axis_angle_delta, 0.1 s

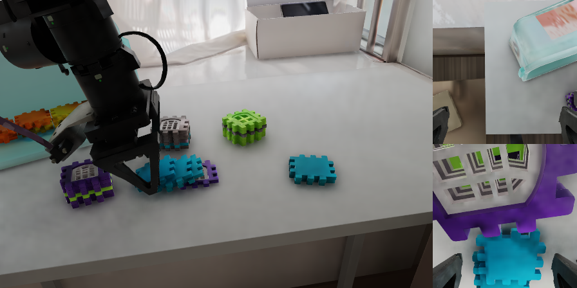R 246 64 24, 1 -23 -97, 100 4 0, 70. L 272 363 313, 47 3 -88, 3 -100 -1, 90. Camera -101 6 251, 86 -6 -51, -9 -99 -4

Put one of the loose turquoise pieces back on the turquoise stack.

right position: 0.0 0.0 0.0; gripper: 6.7
left position: 0.0 0.0 0.0
